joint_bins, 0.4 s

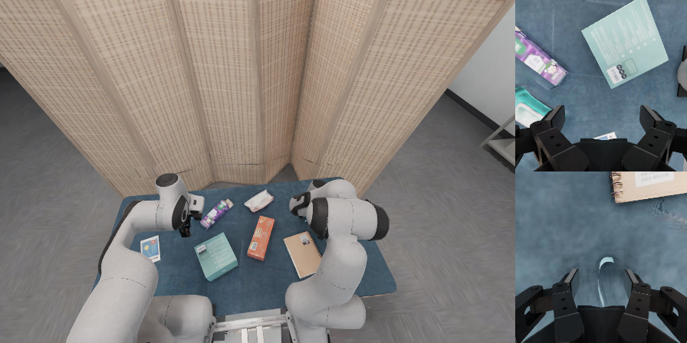R joints -13 19 1 -139 -1 158 117, 477 -351 27, 0 0 -100, -11 99 0, 51. L joints -1 -40 0 -154 1 113 45, 330 248 295, -1 1 -100, -100 2 1, 85. Camera -78 -17 1147, 63 -4 -77, -6 -100 1

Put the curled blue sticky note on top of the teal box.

130 128 126 128 125 128 131 154 128 128 128 128 128 128 128 255
